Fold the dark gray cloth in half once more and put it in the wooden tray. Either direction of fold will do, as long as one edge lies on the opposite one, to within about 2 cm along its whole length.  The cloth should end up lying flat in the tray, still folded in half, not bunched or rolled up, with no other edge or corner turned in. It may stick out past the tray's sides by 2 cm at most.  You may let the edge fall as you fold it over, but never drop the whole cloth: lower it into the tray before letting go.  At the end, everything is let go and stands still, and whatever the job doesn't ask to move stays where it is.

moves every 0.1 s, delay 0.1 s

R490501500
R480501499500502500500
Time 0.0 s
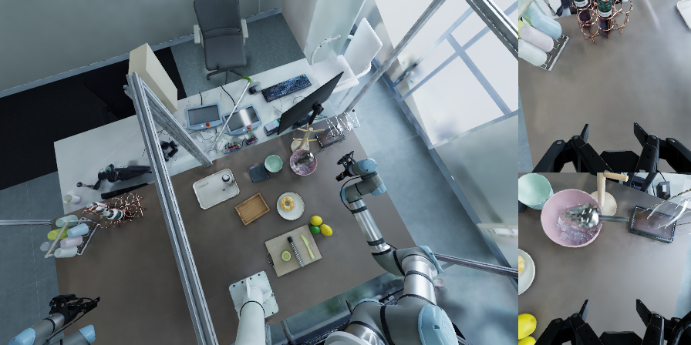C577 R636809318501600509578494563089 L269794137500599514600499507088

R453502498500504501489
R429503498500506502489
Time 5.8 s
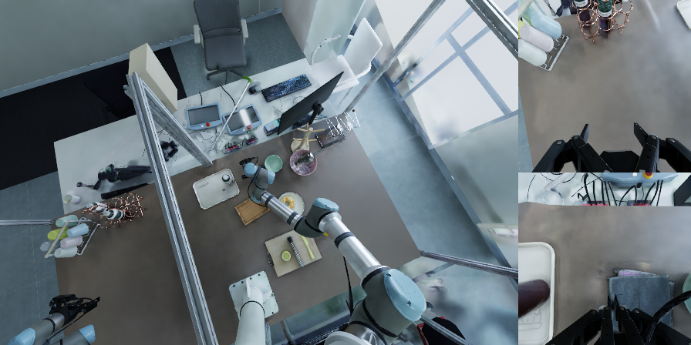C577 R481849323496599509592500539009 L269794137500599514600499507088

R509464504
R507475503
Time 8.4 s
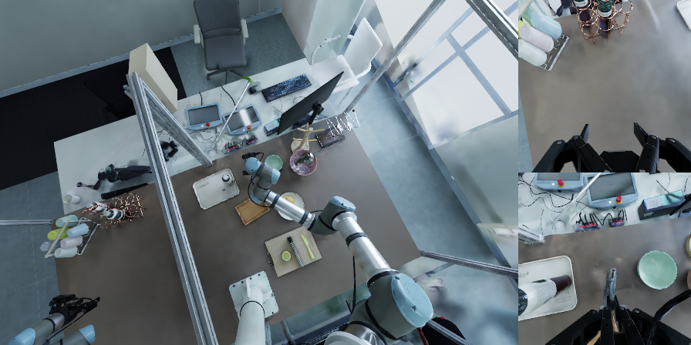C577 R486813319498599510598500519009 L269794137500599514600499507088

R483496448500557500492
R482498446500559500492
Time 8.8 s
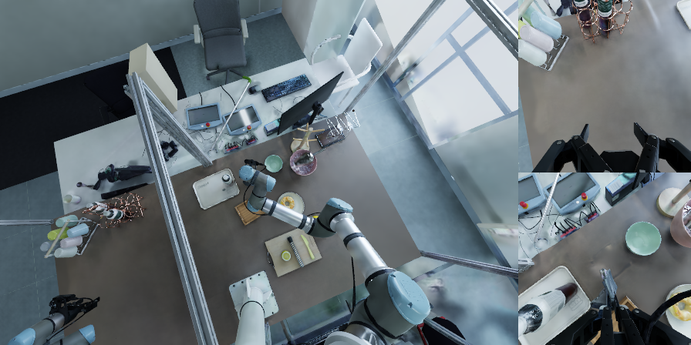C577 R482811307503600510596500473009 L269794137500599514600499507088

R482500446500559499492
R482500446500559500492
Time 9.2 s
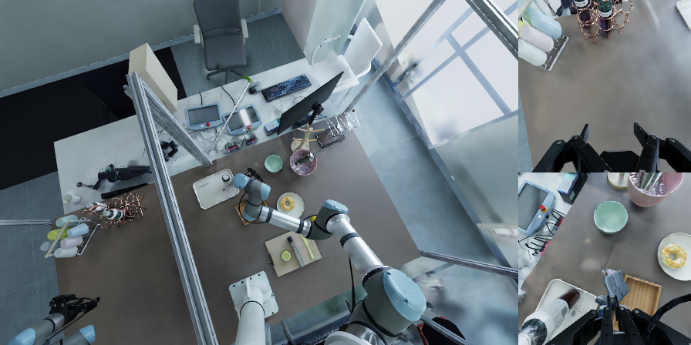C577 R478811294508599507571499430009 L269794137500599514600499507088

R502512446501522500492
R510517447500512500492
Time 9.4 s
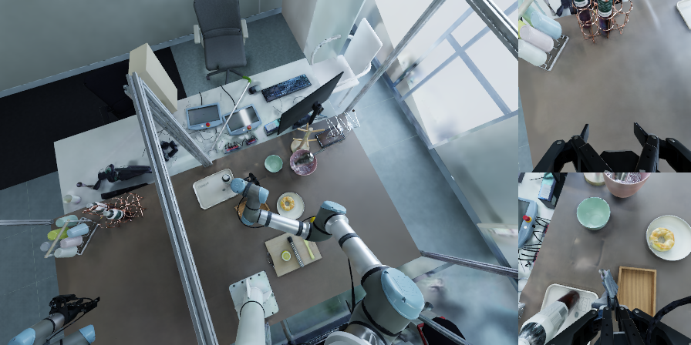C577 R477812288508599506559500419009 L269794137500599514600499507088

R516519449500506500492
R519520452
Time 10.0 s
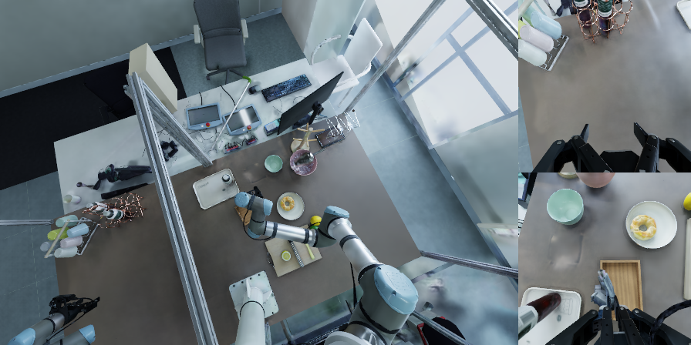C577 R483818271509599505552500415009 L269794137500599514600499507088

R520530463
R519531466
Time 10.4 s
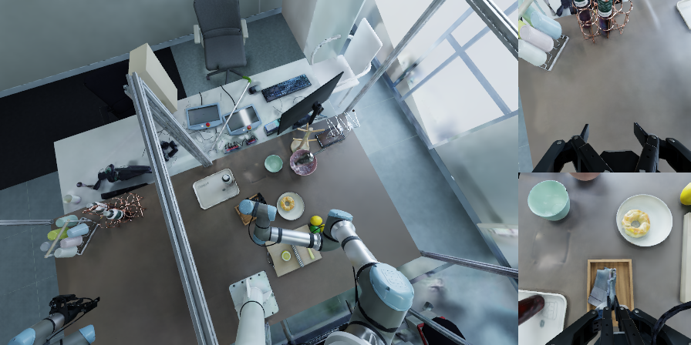C577 R488825262509599505552500415009 L269794137500599514600499507088

R513527476
R510522480
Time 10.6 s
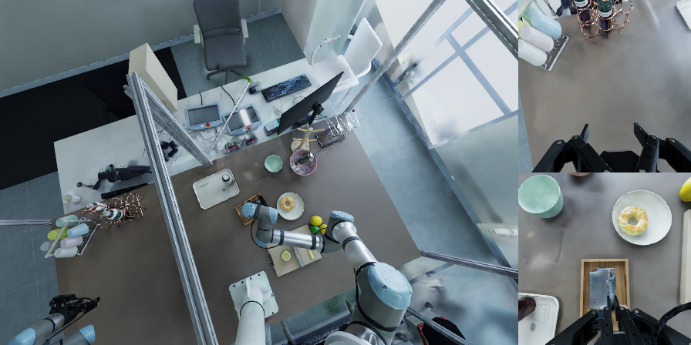C577 R490829259509599505552500415009 L269794137500599514600499507088

R507514487
R504509491
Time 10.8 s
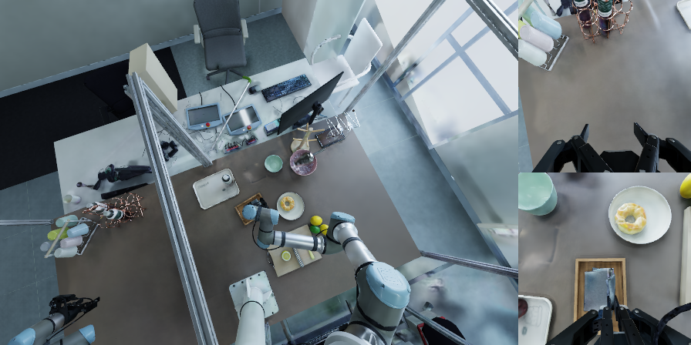C577 R492832256509599505552500415009 L269794137500599514600499507088

R502505495
R500503497
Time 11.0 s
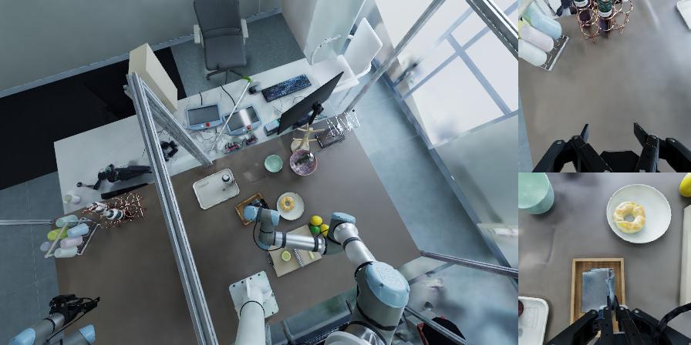C577 R492833255509599505552500415009 L269794137500599514600499507088

R500501498
R499501498
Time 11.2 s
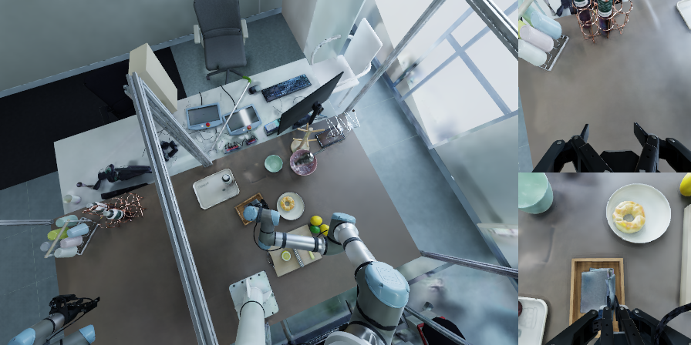C577 R493834255509599505552500415009 L269794137500599514600499507088

hold
hold
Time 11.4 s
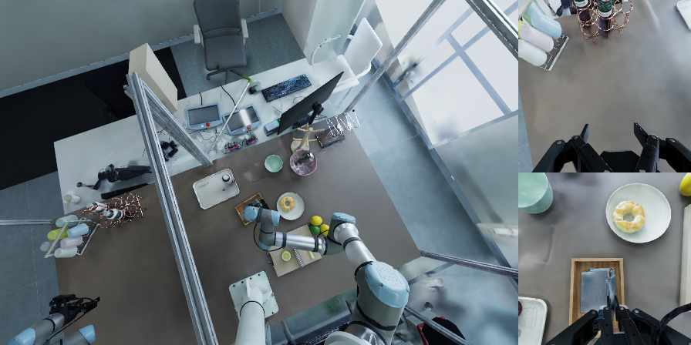C577 R493834255509599505552500415009 L269794137500599514600499507088

hold
hold
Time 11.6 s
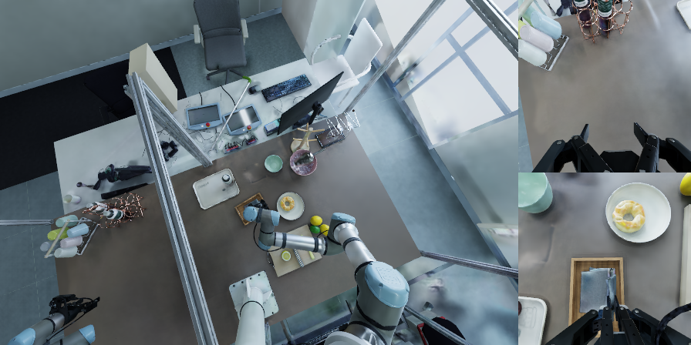C577 R492834255509599505552500415009 L269794137500599514600499507088

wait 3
R497500504
R494500508
R487504517
R480507526
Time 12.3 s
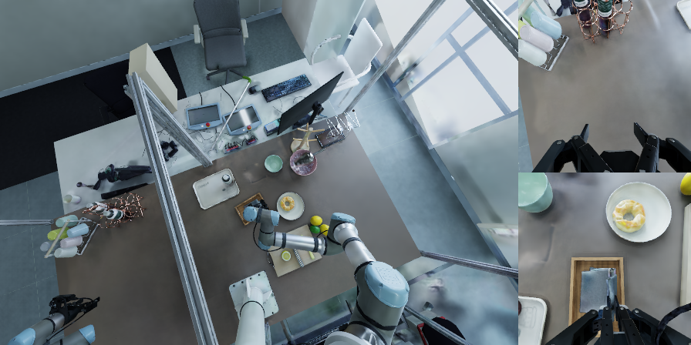C577 R492834255509599505552500415009 L269794137500599514600499507088

R478514530
R478520532
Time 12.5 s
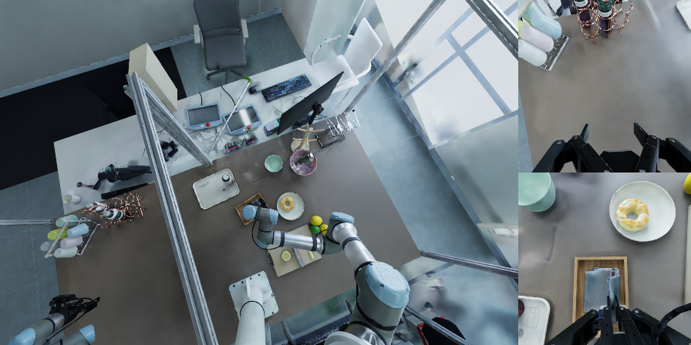C577 R490835258509599506552500415009 L269794137500599514600499507088

R482524527
R486526522
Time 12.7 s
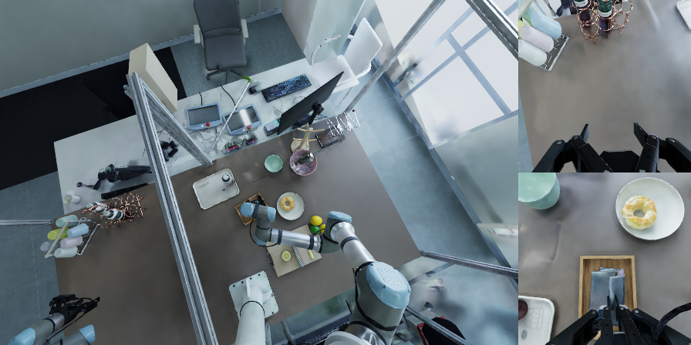C577 R487837261509599506552500415009 L269794137500599514600499507088

R491523516
R494519511
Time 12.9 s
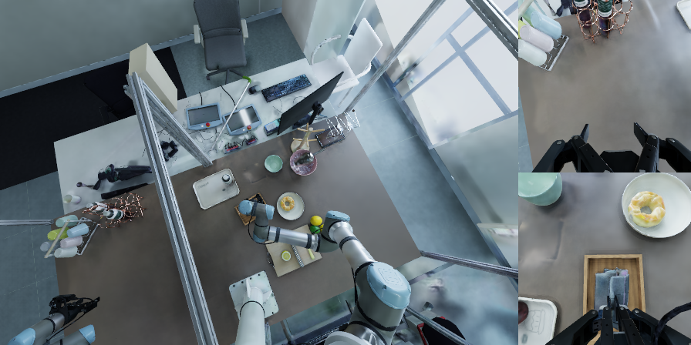C577 R485840264509599505552500415009 L269794137500599514600499507088

R497512507
R498507504
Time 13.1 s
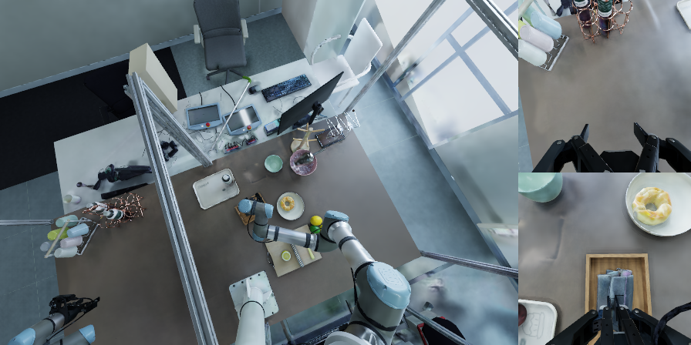C577 R485843266509599506552500415009 L269794137500599514600499507088

R499504502
R499502501
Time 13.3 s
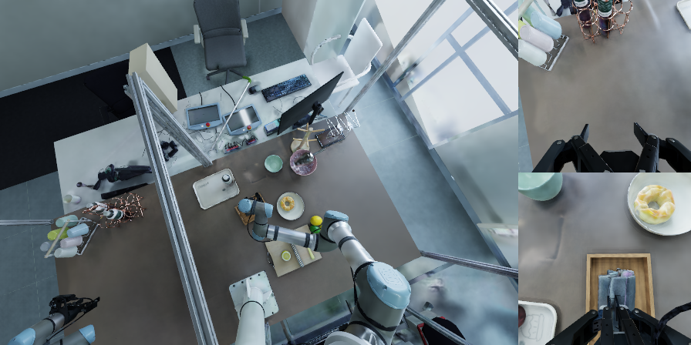C577 R484844266509599506552500415009 L269794137500599514600499507088

hold
R499500500500500500522
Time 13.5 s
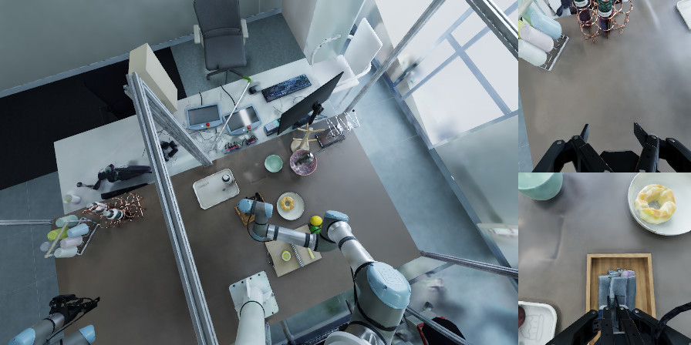C577 R484844266509599506552500415009 L269794137500599514600499507088

R500499500500500500522
R500499500500500500527
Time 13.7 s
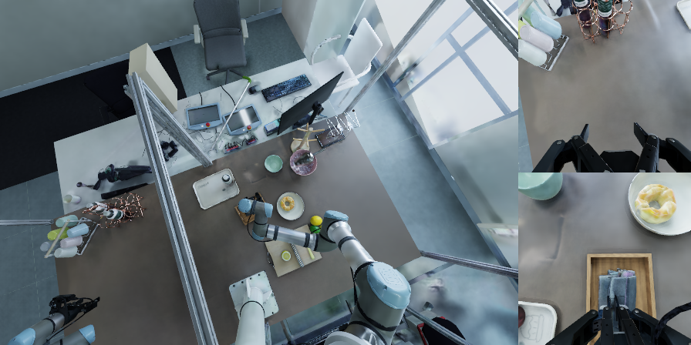C577 R484844266509599506552500415009 L269794137500599514600499507088

R500498500500500500527
R500493500500500500520
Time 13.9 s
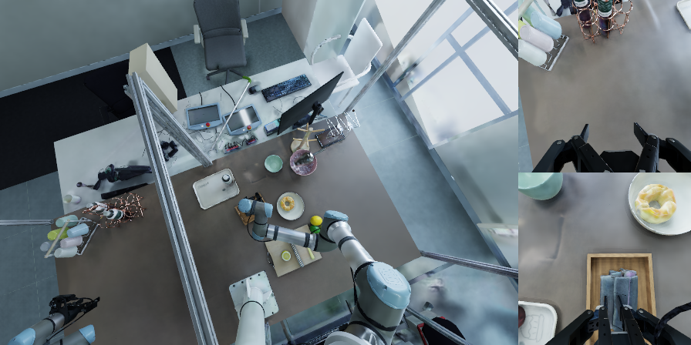C577 R484844266509599506552500415026 L269794137500599514600499507088

R500487500500500500510
R499472498500500500523
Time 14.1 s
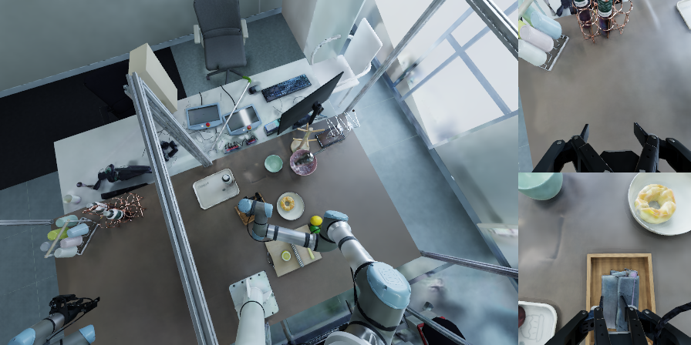C577 R484844266509599505552500415035 L269794137500599514600499507088

R498458497500500500523
R494442492500500500540
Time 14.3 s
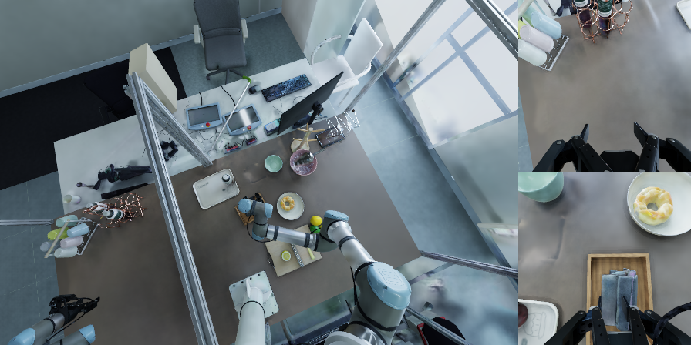C577 R484841266509599505552500415041 L269794137500599514600499507088

R491430487500500500539
R491436486500500500533
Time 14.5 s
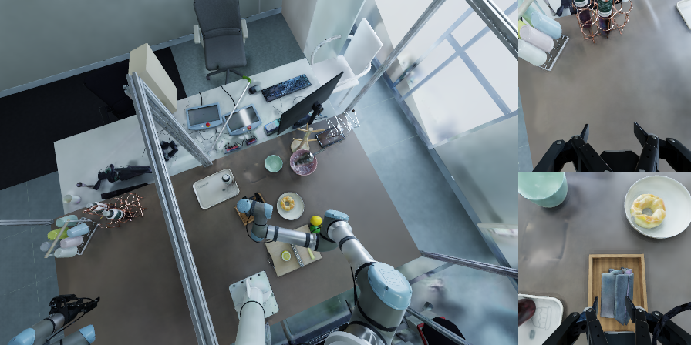C577 R483835265509599505552500415057 L269794137500599514600499507088

R492445487500500500530
R495462491500500500514
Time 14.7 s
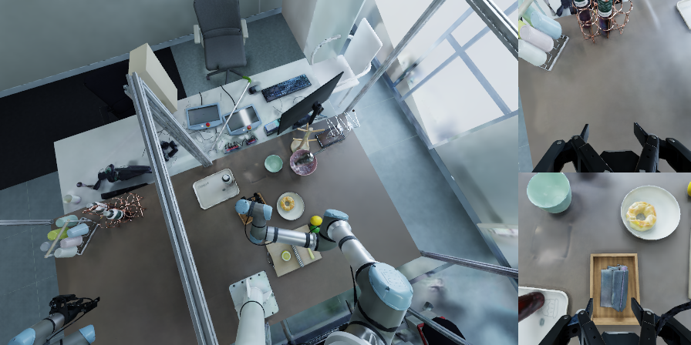C577 R482827263509599505552500415077 L269794137500599514600499507088

R497477495500500500508
R499487498
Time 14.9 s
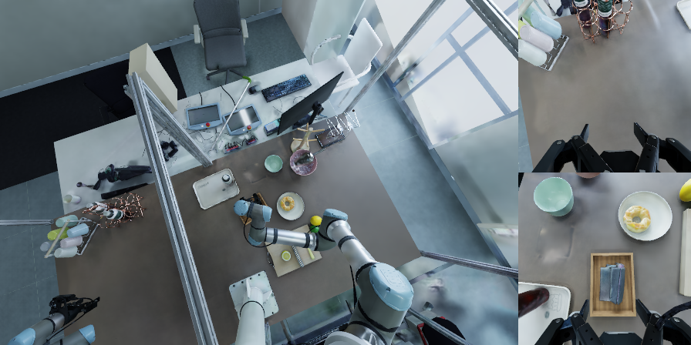C577 R481822262509599505552500415088 L269794137500599514600499507088

R500493500
R500496500
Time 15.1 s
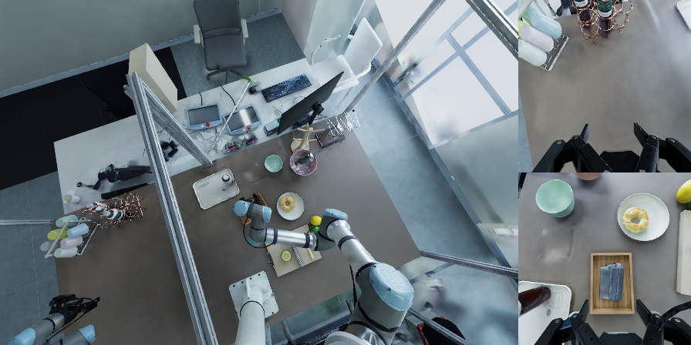C577 R481820261509599505552500415089 L269794137500599514600499507088

R500498501
hold
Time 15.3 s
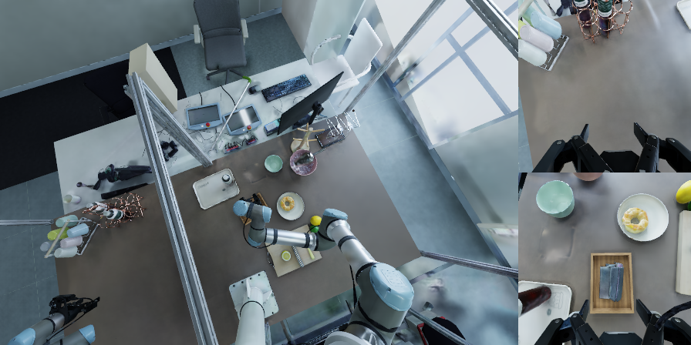C577 R481819261509599505552500415089 L269794137500599514600499507088

hold
hold
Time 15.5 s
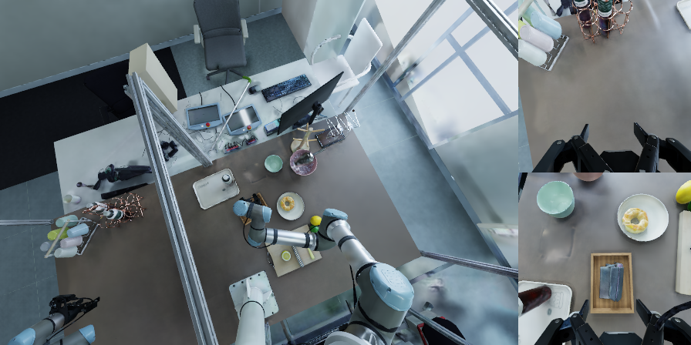C577 R481819262509599505552500415089 L269794137500599514600499507088

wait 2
R502503498500500500492
R503506497500500500492
R508512494500500500473
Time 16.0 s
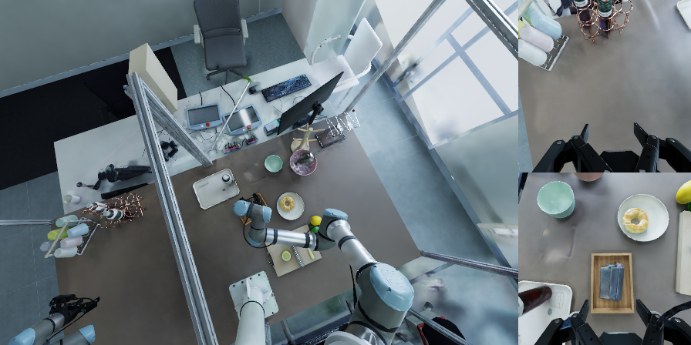C577 R481819262509599505552500415089 L269794137500599514600499507088

R513519490500500500473
R517525487500500500460
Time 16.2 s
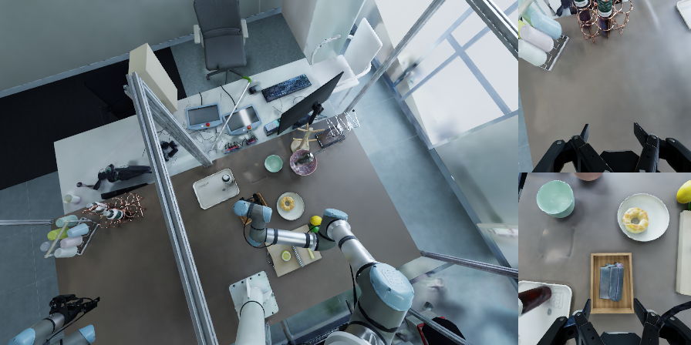C577 R482820261509599505552500415081 L269794137500599514600499507088

R519528486500500500460
R520530485500500500460
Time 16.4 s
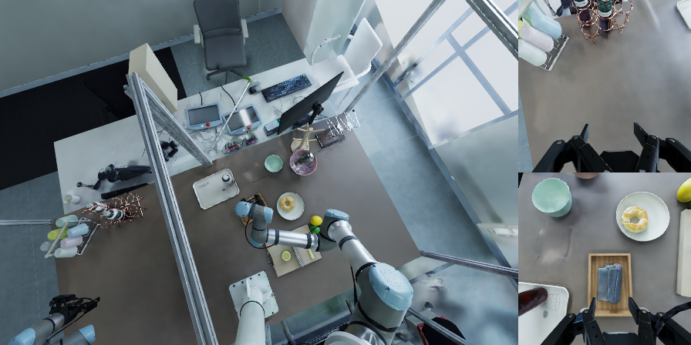C577 R483823260509599505552500415063 L269794137500599514600499507088

R521531484500500500460
R519531485500500500460
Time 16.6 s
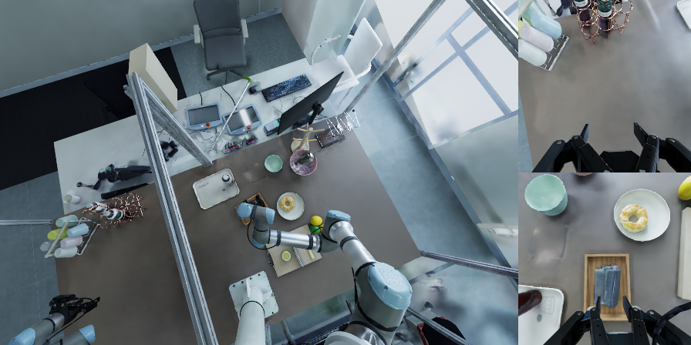C577 R486826258509599505552500415043 L269794137500599514600499507088

R518531486500500499460
R515530489500500499474
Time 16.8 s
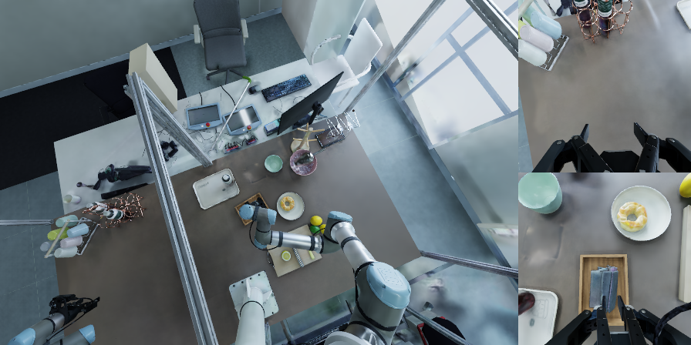C577 R488829257509599505552500415024 L269794137500599514600499507088

R512530491500500499479
R508529495500500500493
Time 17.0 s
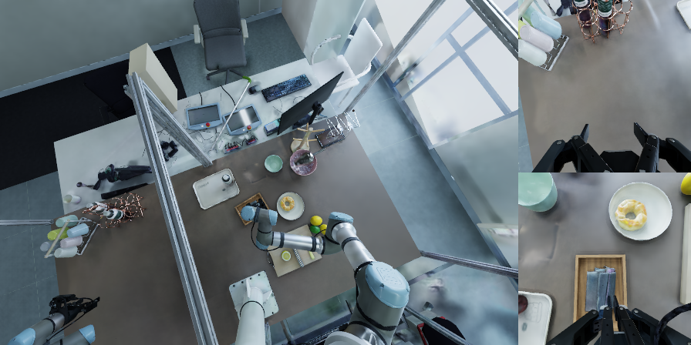C577 R490833255509599505552500415004 L269794137500599514600499507088

R504529498
R500524503
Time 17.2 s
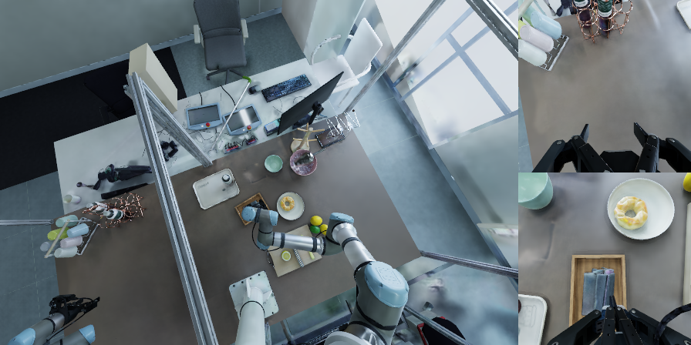C577 R490836255509599505552500415000 L269794137500599514600499507088

R497520507
R495515511
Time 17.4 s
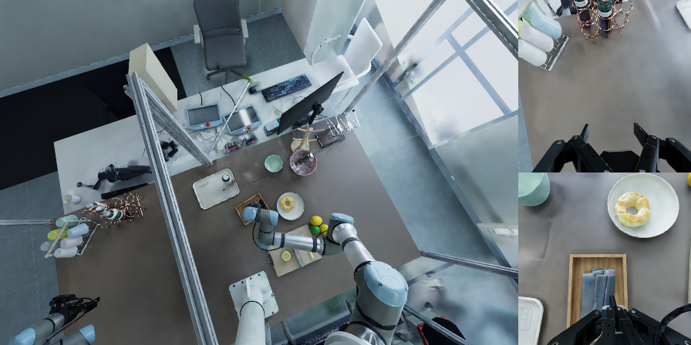C577 R491839255508599505552500415000 L269794137500599514600499507088

R493512512
R492510513
